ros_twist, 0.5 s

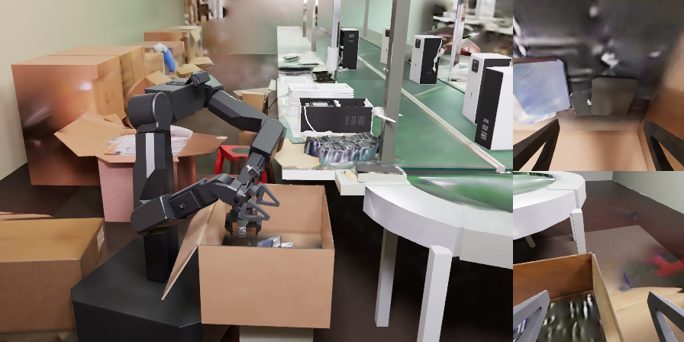R 488 -346 25, 94 2 -34, 2 -100 1, 99. L 296 -80 -217, -9 27 -96, -96 -29 0, 87. Camera 902 -1604 631, -32 88 -34, 94 34 0

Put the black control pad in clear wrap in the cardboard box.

right_twist: {linear: {x: 0.000, y: 0.000, z: 0.000}, angular: {x: 0.00, y: 0.00, z: 0.00}}
right_gripper: {position: 0.099}
left_twist: {linear: {x: 0.006, y: 0.002, z: 0.238}, angular: {x: -0.01, y: -0.03, z: 0.01}}
left_gripper: {position: 0.089}
